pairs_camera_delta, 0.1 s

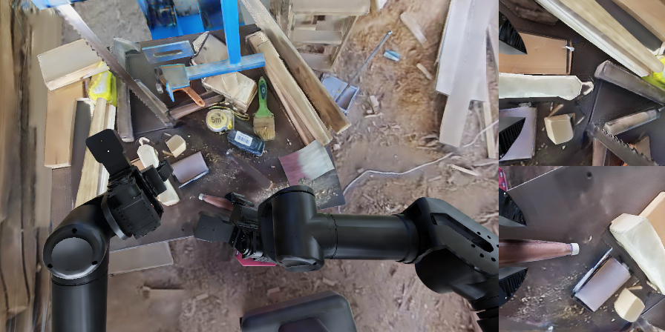R -60 111 727, -39 -17 90, 31 -95 -5, 47. L -243 18 660, -24 -19 95, 87 -47 13, 69. Camera 755, 0 -26 -96

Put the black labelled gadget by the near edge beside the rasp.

R: position x=+2 y=-4 z=+1 rotation rx=+0.7 ry=+0.3 rz=+0.1 grip=+3 | L: position x=+0 y=+0 z=+0 rotation rx=+0.0 ry=+0.0 rz=+0.0 grip=+1
